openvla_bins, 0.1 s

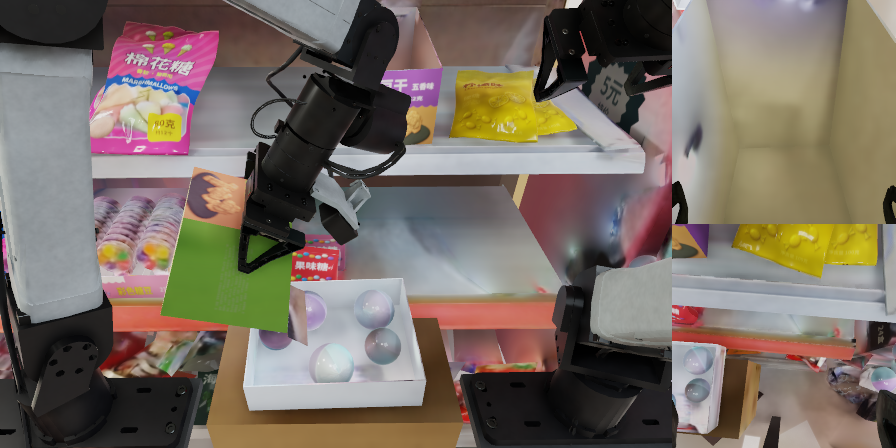R 253 -139 450, -9 30 95, 99 -9 12, 97. L -98 11 518, -51 72 47, 12 60 -79, 94. Camera 306, 0 -80 -60

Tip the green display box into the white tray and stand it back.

128 128 128 128 128 128 255 129 126 123 137 130 118 229
